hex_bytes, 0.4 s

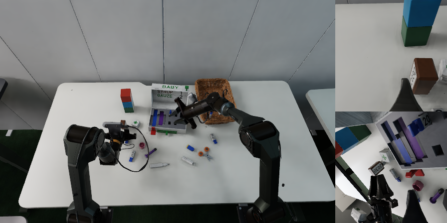R 39 836 510, -74 67 6, 53 64 -56, 35. L -219 903 495, 4 47 88, 100 0 -4, 45. Camera 963, 1 84 55, 100 -1 0

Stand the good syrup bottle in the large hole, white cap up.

800800800800800800A567E57FA8A9800800800870
